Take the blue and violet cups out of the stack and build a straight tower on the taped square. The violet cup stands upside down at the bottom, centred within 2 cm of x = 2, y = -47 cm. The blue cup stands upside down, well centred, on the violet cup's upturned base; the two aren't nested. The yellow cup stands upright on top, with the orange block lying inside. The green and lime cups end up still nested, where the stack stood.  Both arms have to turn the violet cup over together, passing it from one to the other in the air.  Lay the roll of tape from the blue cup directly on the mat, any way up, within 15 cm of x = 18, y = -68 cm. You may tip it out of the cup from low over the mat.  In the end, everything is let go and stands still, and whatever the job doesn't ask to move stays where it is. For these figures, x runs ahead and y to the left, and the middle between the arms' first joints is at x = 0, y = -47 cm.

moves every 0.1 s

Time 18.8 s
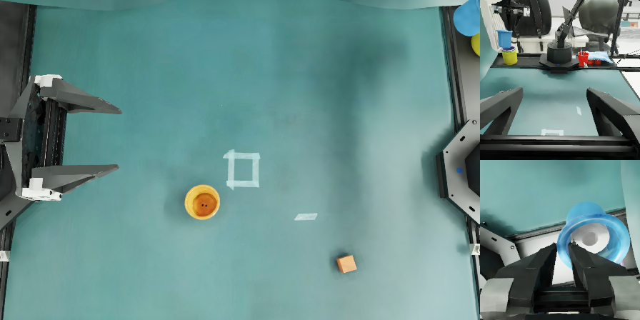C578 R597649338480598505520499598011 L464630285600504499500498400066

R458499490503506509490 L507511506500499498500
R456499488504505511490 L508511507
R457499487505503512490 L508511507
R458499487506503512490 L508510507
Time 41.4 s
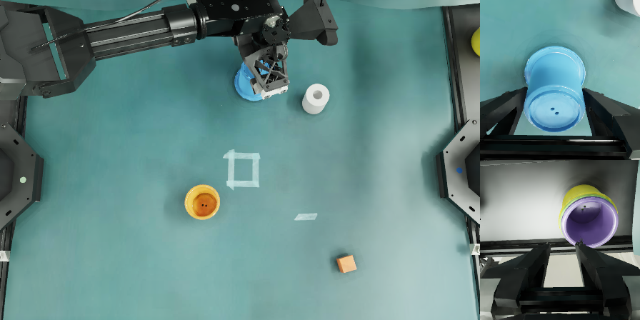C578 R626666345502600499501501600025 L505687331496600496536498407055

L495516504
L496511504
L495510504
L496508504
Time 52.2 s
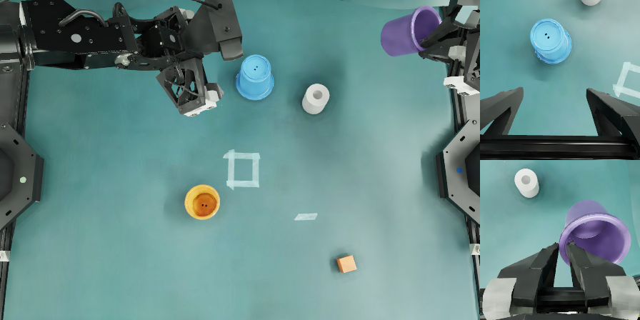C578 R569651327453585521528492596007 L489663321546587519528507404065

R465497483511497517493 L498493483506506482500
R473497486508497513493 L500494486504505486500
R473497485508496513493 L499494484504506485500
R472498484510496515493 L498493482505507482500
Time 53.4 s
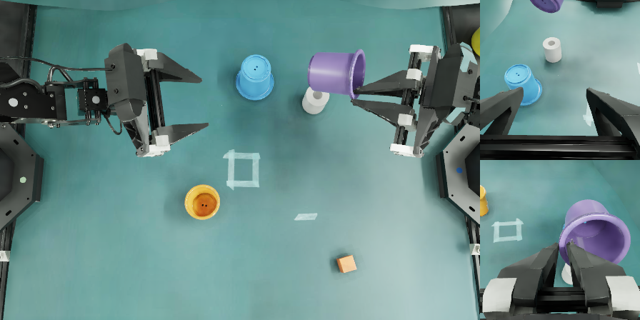C578 R541651307413544524518484597007 L486657307589542516514507401065

R472498479500493513493 L496497485501506486500
R471498477500492514493 L496498485500506486500
R469498476498492515493 L495500484499506486500
R472497477498492514493 L496502484499506488500
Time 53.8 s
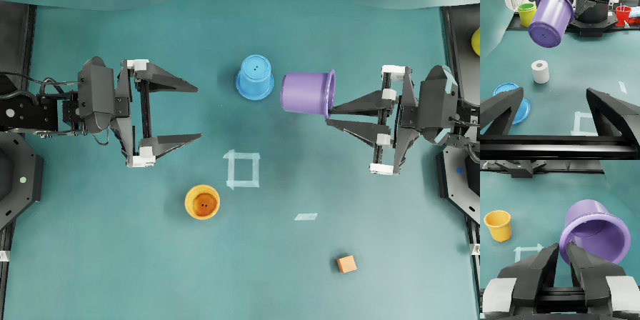C578 R532651299406530515512490599007 L485654302597524510509505400065

R473497477498492514493 L497502484499506488500
R473495479497493514493 L497503483498506488500
R474494480497493514493 L497503484498506489500
R480492485498495511493 L498504487499505493500
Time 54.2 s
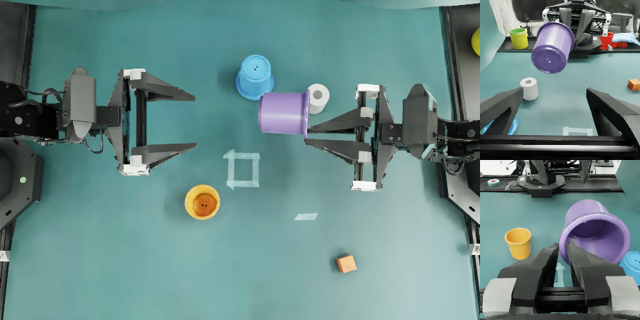C578 R524653293402518507506495600007 L485653298600509504504502400065

R484492488498496509493 L504505489499504496500
R485492489497496509493 L508506492499503498500
R486492489497496509493 L509506493
R487491490498497508493 L510503495500502498500
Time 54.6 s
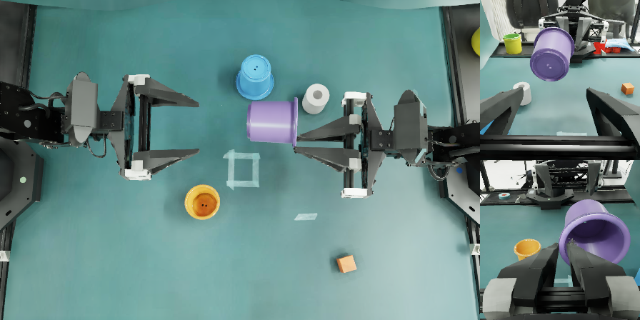C578 R520652290401511503503499600007 L486653296600505501501501400065

R489492491499497507493 L510503494
R490492491498497507493 L510503495500502498500
R490492492498497507493 L510502495
R490492492498497506493 L509502496
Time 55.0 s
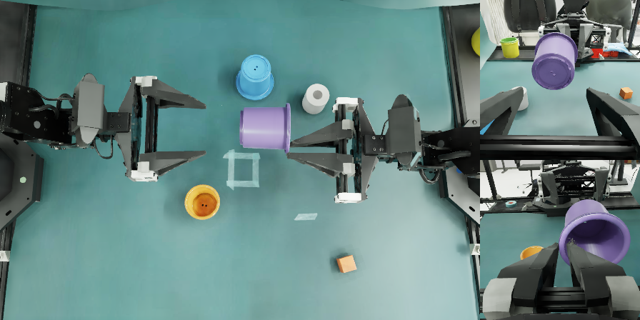C578 R518652288400507500500501600007 L489653295600503500500500400065

R492492493499498505493 L507502495500501499500
R495492495500498504493 L505503496
R496492496500499504493 L504503497
R497493498500499503493 L503503498
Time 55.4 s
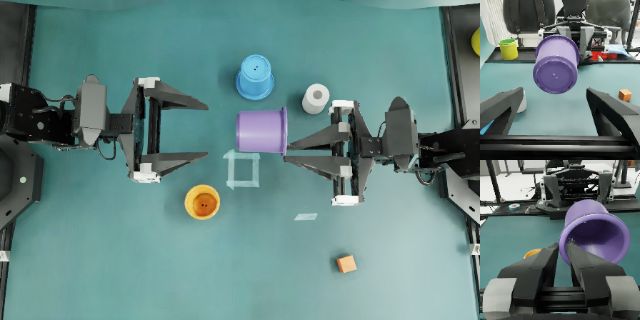C578 R517652286400505499499502600007 L490653295600502500500500400065

R497492498500499503493 L503503498
R498493498 L503502498
R498493499 L503504498
R497492499 L503504498
R498492499 L503503498
R498493499 L503503498
R497492499 L503503498
R497492499 L503503498
R498492499 L503503498
R498492499 L503503498
R498493499 L503503498
R498493499 L503503498
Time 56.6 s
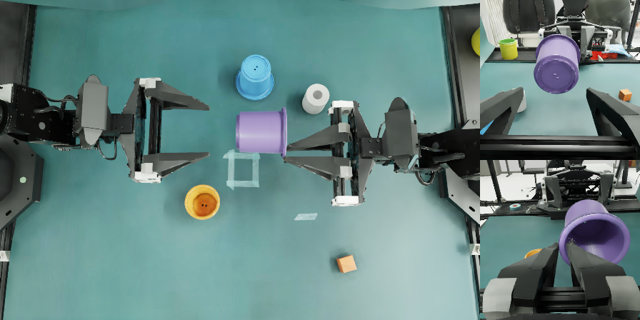C578 R517652286400505499499502600007 L490654295600502500500500400065

R497492499 L502502497
R498493499 L501501498
R498493499
R498493499
R497492499
R497492499
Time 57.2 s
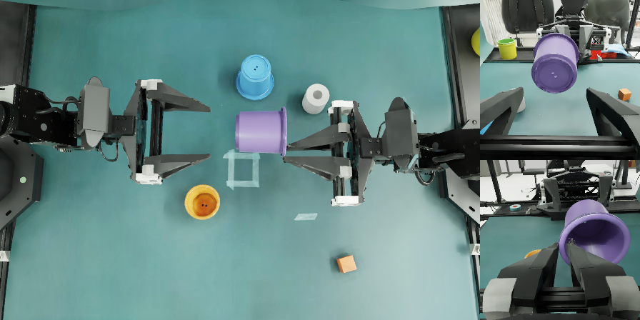C578 R516652286400505499499502600007 L490654294600502499499500400065

R498493499
R498494499
R498494499
R498494499
R499495499 L513499502500501499500
R499495499 L524498504500502498500
R499495499 L520499504
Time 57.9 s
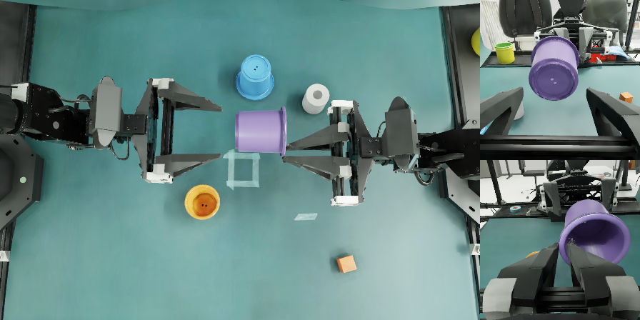C578 R516651286400504499499502600007 L495653294600501497497502400065

R499496499 L518500502
R499496499 L517499501499501500500
R499496499 L513499499
R499496499 L512500499
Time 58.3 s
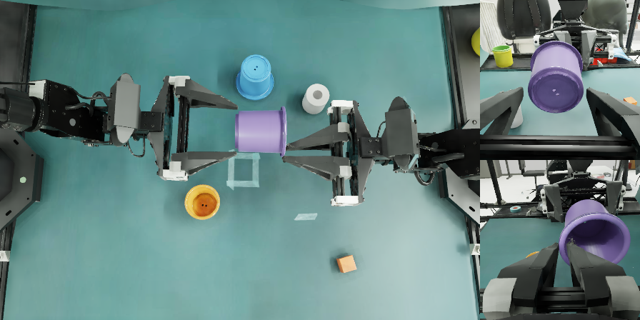C578 R516651286400504499499502600007 L501653295600500497497502400065

R499496499 L512500499
R499496499 L512500498
R499497499 L508499498
R500498500 L507500499
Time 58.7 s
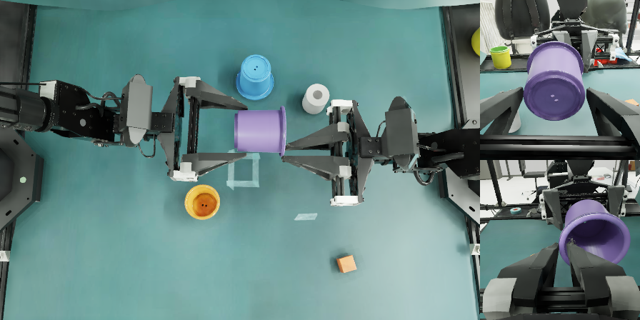C578 R516651286400503498499502600007 L504654295600500496496502400065

L508498500
L508498499
L508499499
L507498499
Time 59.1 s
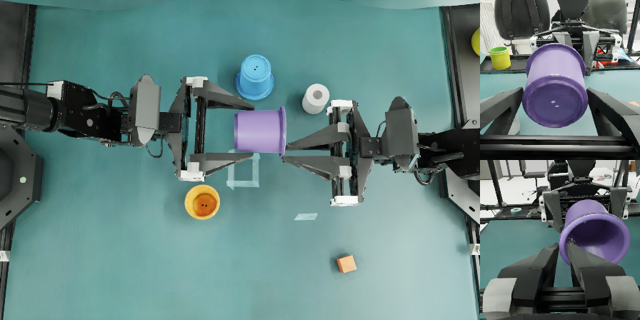C578 R516651286400503498498502600007 L507654295600501496496502400065

L505498499
L502498499
hold
L501498499
L501498499
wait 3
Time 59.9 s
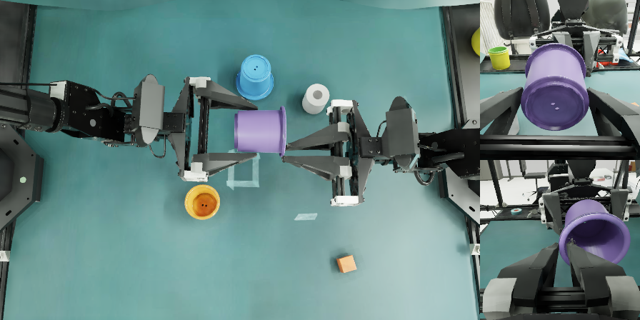C578 R516650286400503498498502600007 L508654295600501496496502400065

hold
L500498500
hold
hold
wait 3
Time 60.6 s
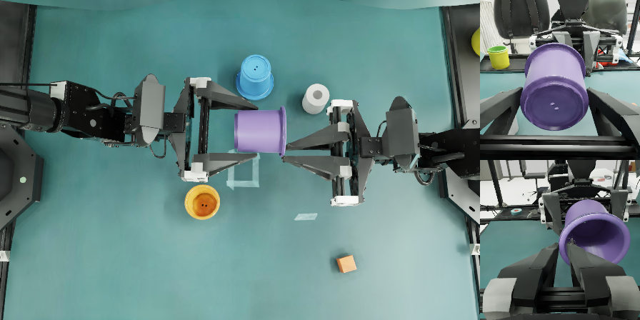C578 R516650286400503498498502600007 L508654295600501496496501400065

L499499500500500500483
L500498500500500500483
L500498501500500500488
L499499501500500500488
L500498500500500500488
hold
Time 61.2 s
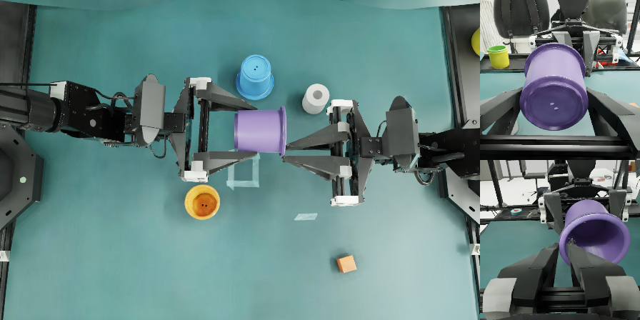C578 R516650286400503498498502600007 L508654295600501496496501400061

hold
R500501500500500500519
R500500500500500500519
R500499500500500500514
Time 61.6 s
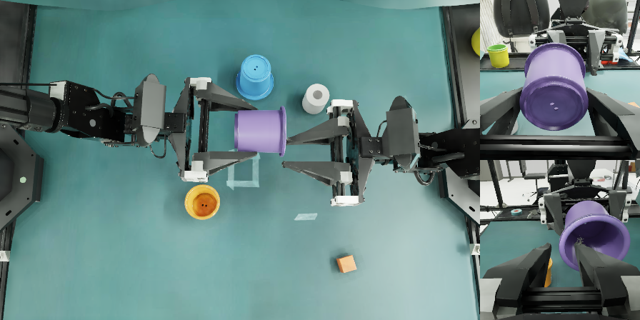C578 R516650286400502498498502600024 L508654295600502496496500400061

hold
hold
hold
hold
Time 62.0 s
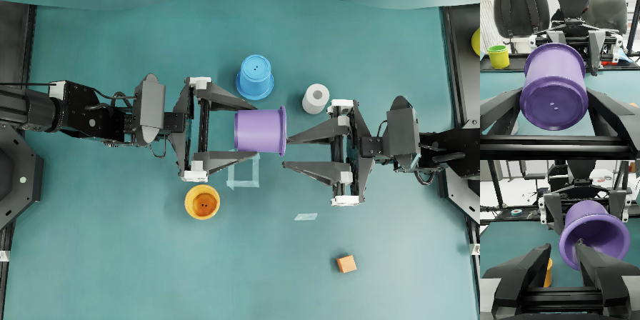C578 R516650286400502498498502600025 L508654295600501496496501400061

R515502502500501498500
R529502504500502496500
R535502506499502495500
R526504514498504489509 L498503499501498507490
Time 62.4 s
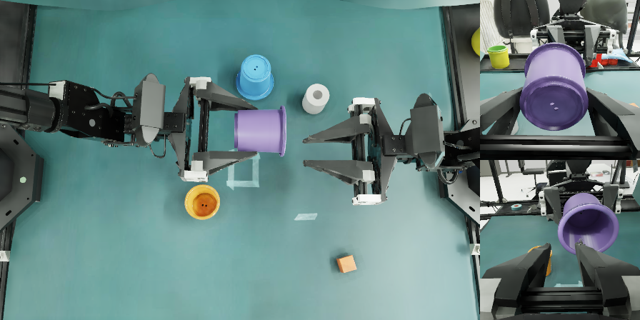C578 R525650287400507499500502600026 L508654295600502497497501400061

R515505524498507484509 L498507498503497515490
R508507528497509480511 L497510496503497520490
R504507527496509479507 L496512495504497522490
R501504525496509479509 L497511496504498522490
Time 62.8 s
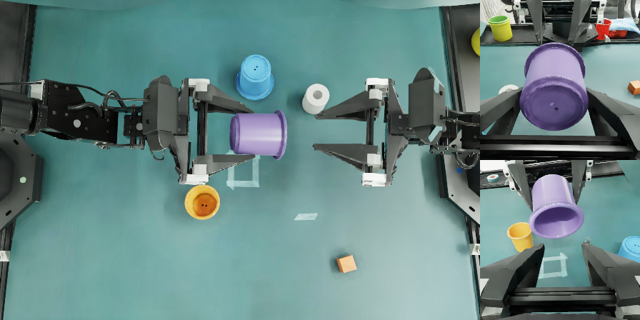C578 R528652296405530508510504599040 L506657294597525501500503400061

R499503525496508479506 L497511496503498522490
R499502524495508480508 L497511497502497522490
R499501524495508480505 L497510497502497522490
R498500522495507480507 L497509496502498522490
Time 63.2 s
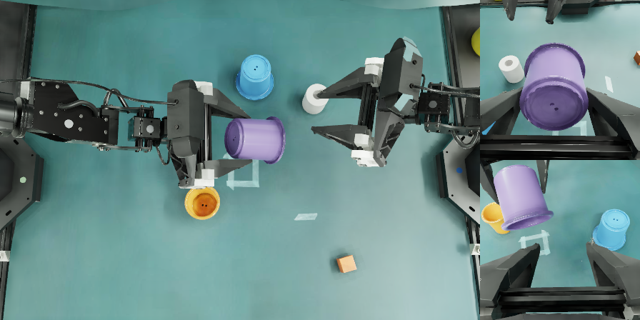C578 R529654304417554515521505598049 L504660293586550505503505400061

R497500521495507480505 L497509496501499522490
R496500521494506480516 L497509496501499522490
R495501522494506479514 L497508496500499522490
R494501521494506479508 L497509495499499523490
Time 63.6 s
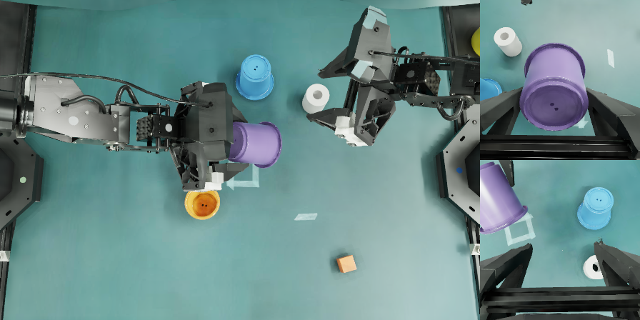C578 R529655310435574516529505595064 L502662292570571506504505400061

R493501521494506480500 L497511496499499523490
R492501521494506480500 L497514495499500524490
R491501522493506480500 L497514496499501524490
R488502523493505480500 L497514496498501524490
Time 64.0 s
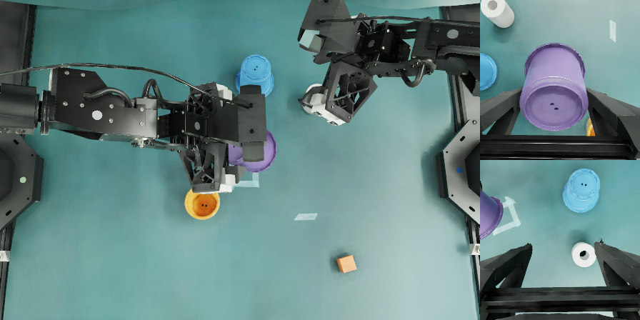C578 R527656317458590514537503593065 L500664291549587505504503400061

R485502524493504480500 L496515496498500524490
R479502525493503480500 L496516495498500524490
R474503526492502480500 L497515495498501523490
R471505526492501481500 L497517495498501522490
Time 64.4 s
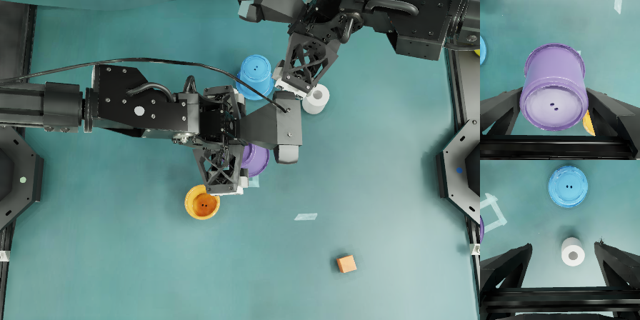C578 R520658325483598507541501591065 L499667290523597502505501400061

R469505526492500482500 L496518496497501521490
R476503520494500488500 L497514496498501516490
R482513514496500492500 L498519498498501512490
R486523511497500495500 L498526499499501511490
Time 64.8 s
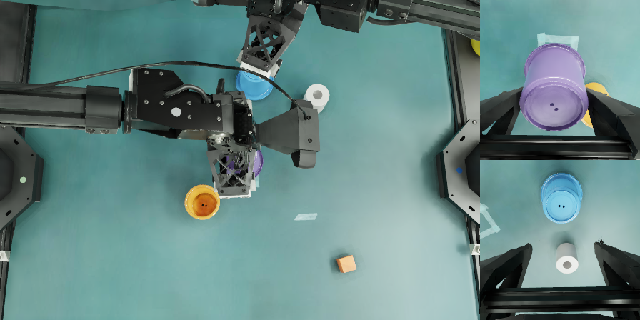C578 R512663331499600500542500591065 L498672289506600499505499400061

R488528509498500496500 L498527500499501509490
R491515507 L497530500499501507490
R494502505 L496530501499501504490
R495495503 L495529501500501503490
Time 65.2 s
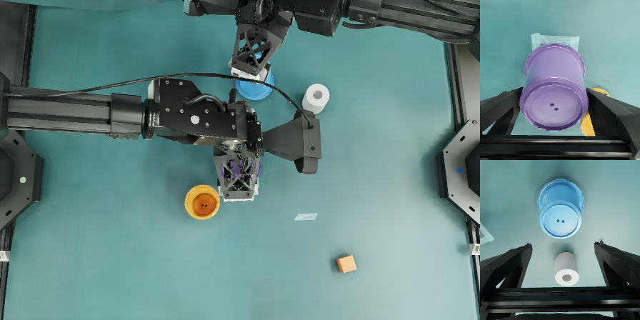C578 R510670332504600498542500591065 L497680288501600498505498400061

R496493503 L493527501500501504490
R496493503 L493523502500501504490
R497494503 L493520502500501503490
R497494503 L494518502
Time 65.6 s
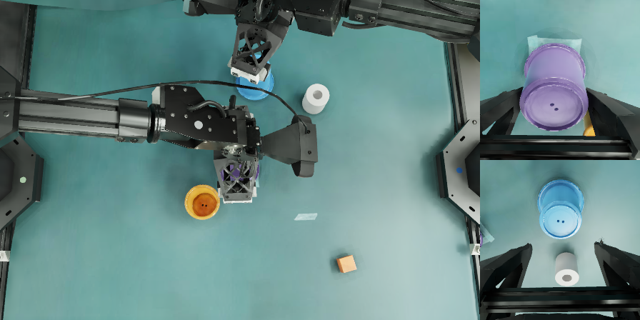C578 R510670332503600498542500591065 L497685288501600498504498400061

R497494503 L494517502500501503490
R497494503 L493517502500501503490
R497494503 L494514502500501503490
R497494502 L494511502500500503490
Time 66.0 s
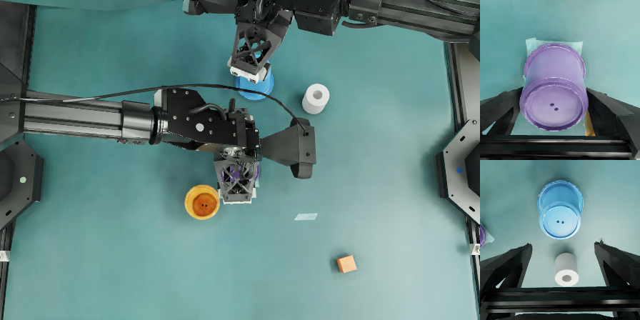C578 R510670332503600498542500591065 L497688288501600498504498400061

R498495502 L496507501
R498495501 L499505501500501502490
R498495502 L499504500
R498495501 L500503500
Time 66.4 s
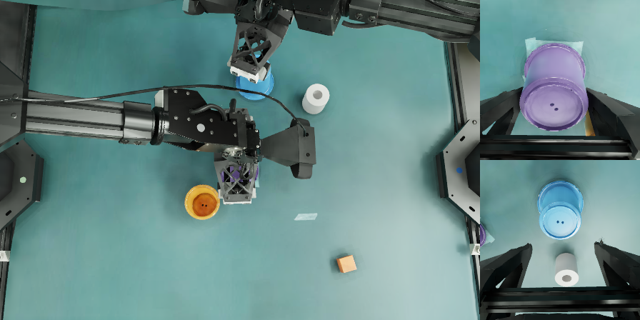C578 R510670332503600498542500591065 L497688288500600498504498400061

R498495501 L499503500
R498495502 L499503500
R498495501 L499504500
R498495502 L499504500
R498495502 L499504500
R498495502 L499504500
R498495502 L498504500
R498495502 L499502500
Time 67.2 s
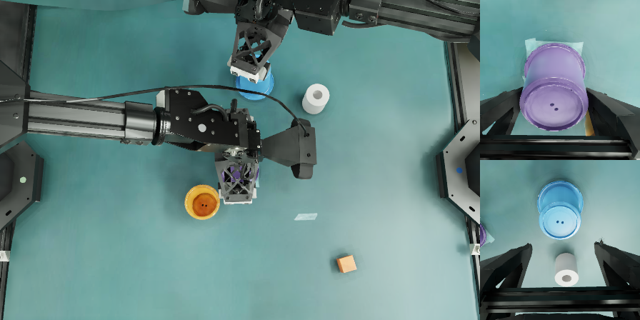C578 R510670333503600498542500591065 L497688288500600498504498400061

R498495502
R498496501 L499502500
R498495502 L499503500
R498495501 L499502500
R498495501 L499502501
R498495501 L499502500
R498495501 L499502500
R498495501 L499502500
R498495501 L499502500
R500497500 L499502500
R500498501 L499502500
L499502500
R500498500 L499502501
L499502500
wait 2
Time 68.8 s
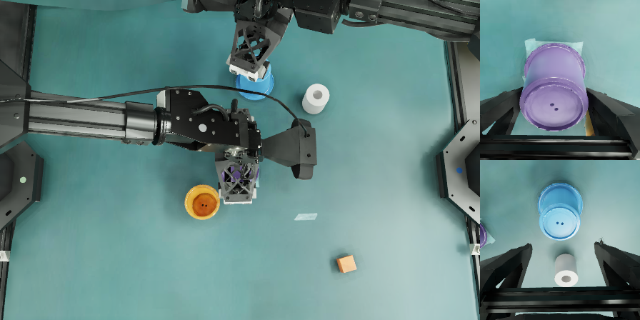C578 R509669333502600499542500591065 L497688288499600498504498400061

R499513498499499499500 L499501500500500500514
R498528496 L499501500500500500507
R499527496 L499501500500500500505
R501526496 L499487500
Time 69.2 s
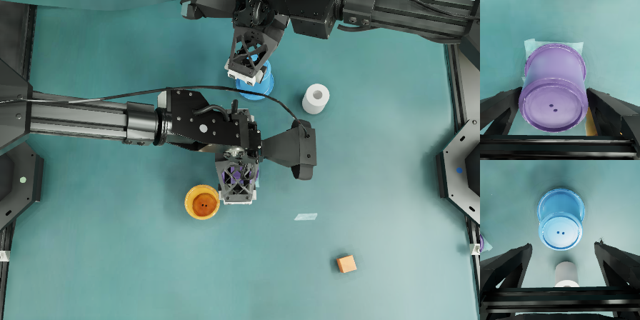C578 R508674333502600499541501591065 L497689288499600498503498400065

R502524496 L500474500
R502526496 L501461500
R502525496 L504449500500500497500
R502520496 L504454500500500496500
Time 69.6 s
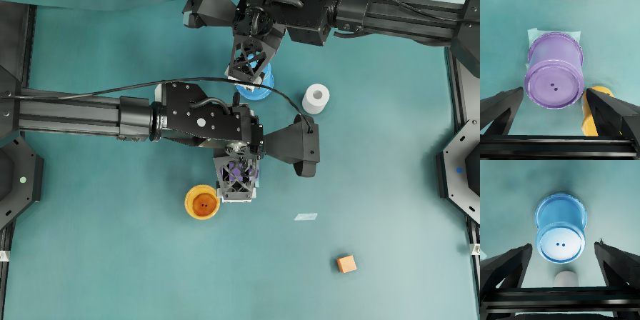C578 R508681333501600499541501591065 L496680288496600498503498400065

R503519496 L495456500500500495500
R503519496 L486457499500500495500
R503519496 L481458498500500495500
R502514496 L471470497500500495500
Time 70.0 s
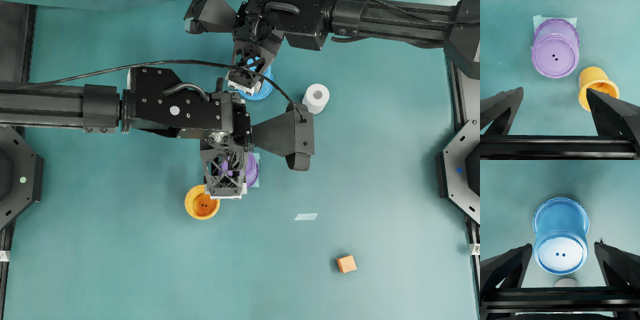C578 R508685333501600499541501591065 L492669288500600498503498400065

R503510496 L462481496500501495500
R503507496 L458486496500501494500
R503507496 L472490497500501495500
R501505497 L472491497500501495500
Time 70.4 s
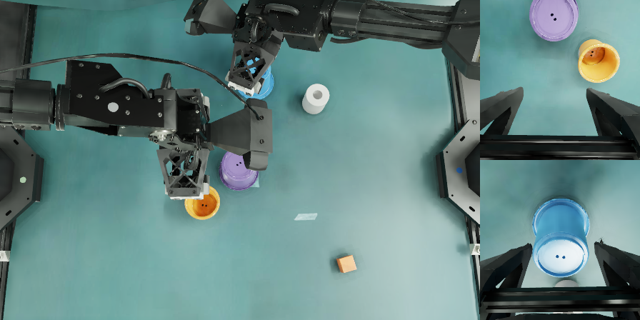C578 R508685333502600499541501591065 L480665287505600498502498400065

R501504499 L466493495500501495500
R500503500500500499500 L459493494500501495500
L472495496500501496500
R499502500 L472496496500501496500
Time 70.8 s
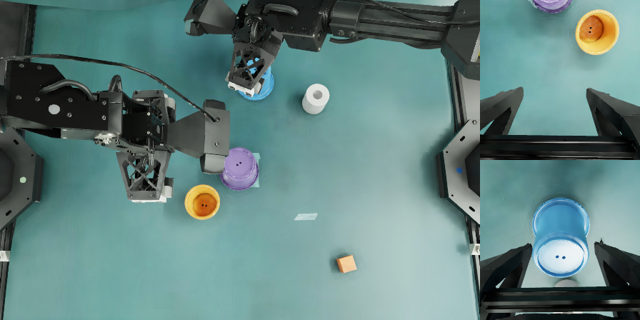C578 R508686333502600498541501591065 L469663286510599498501498400065

R499502500 L466496496500501496500
R500502500 L459495495500501495500
R500503499 L472497496500501497500
R500503500 L471498496500500497500
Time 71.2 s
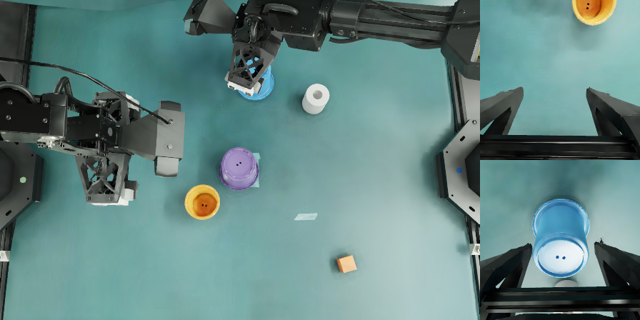C578 R508685333502600498541501591065 L458661284515599499500499400065

R500503499 L466499496500500497500
R500503500 L462498496500501496500
R500503499 L472499497
R500503499 L476501498500500499500
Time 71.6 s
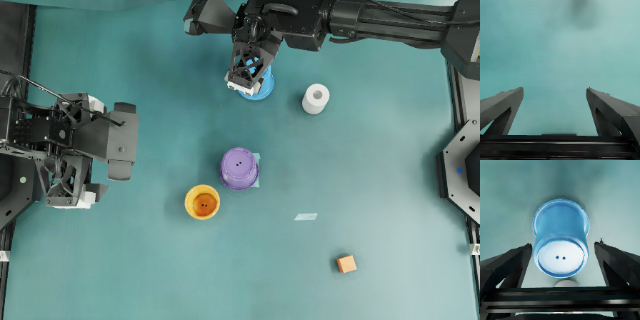C578 R508685333502600498541501591065 L448660283520598499498499400065

R500503499 L478502498499500499500
R501503499 L479502497
R500503499 L481503498500500500500
R500503499 L485503498
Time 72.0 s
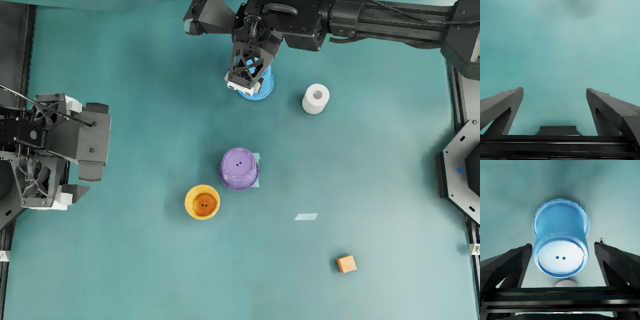C578 R508685333502600498541501591065 L441659283523597498498499400065

R501503499 L487503498500500500500
R500503499 L489503499
R500503500 L490503498
R500503499 L490505498499499501500
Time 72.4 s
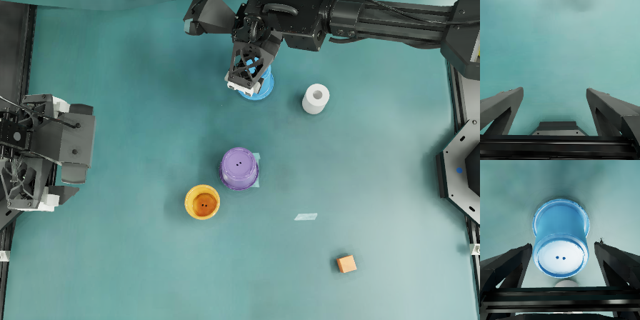C578 R508685333502600498541501591065 L438658282524597498497499400065

R500503499 L489505499
R500503499 L492504499
R500503499 L496504499
R500503499 L498505499
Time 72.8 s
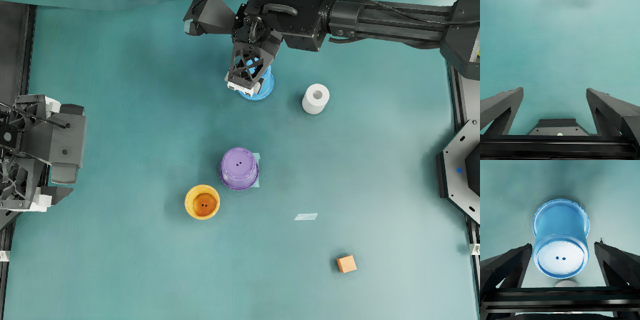C578 R508686333502600498541501591065 L436658282525597498497499400065

L498505499
L498505499
L498505499
L498505499
L498505499
L499505500
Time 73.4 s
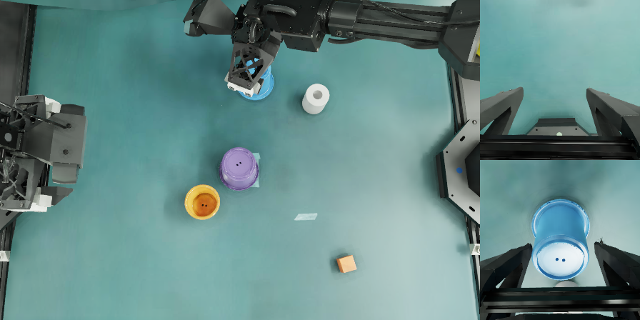C578 R508686333503600498541501591065 L436659282524597498498498400065

L500503499
hold
hold
hold
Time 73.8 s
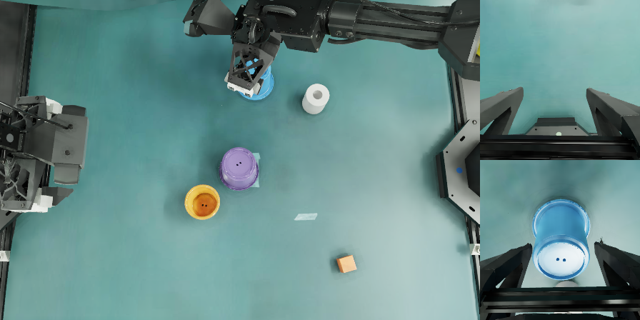C578 R508686333503600498541501591065 L436659282524597498498498400065

R500499500500500501478
R500500500500500501478
R500500500500500500487
R501499500500500500488
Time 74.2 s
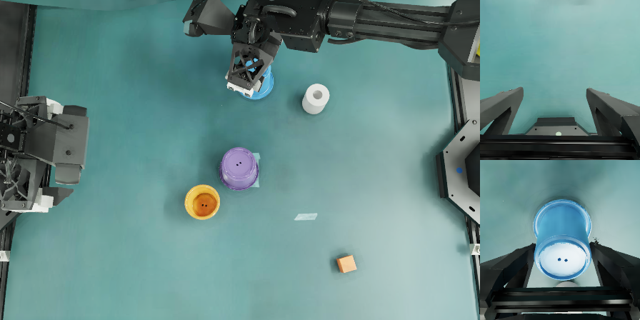C578 R508686333502600498541501591055 L436659282523597498498498400065

R501499500500500500489
R500499500500500500489
R501475500
R500452500
R499433497500499501490
R497424495501498503490
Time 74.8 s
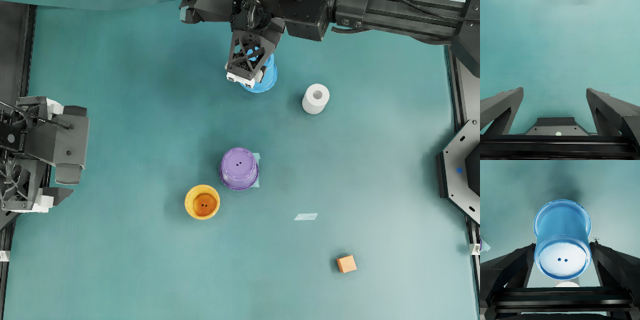C578 R509673333505600497541500591055 L436659282523597498498498400065

R495435476501493503490
R493446460501490503490
R491466451501488502490
R492478452501488502490
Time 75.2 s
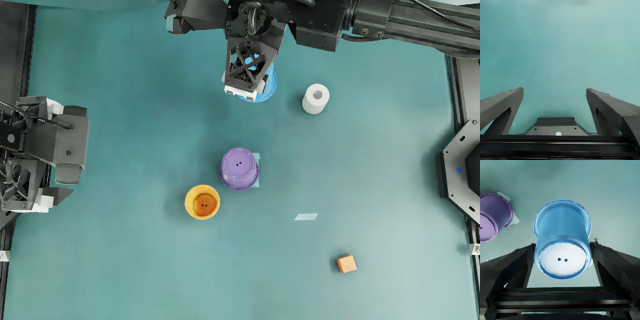C578 R506658319503600498531500595055 L436659282523597498498498400065

R494487457500489502490
R498491473500493502490
R499493473500493501490
R497493469500492501490
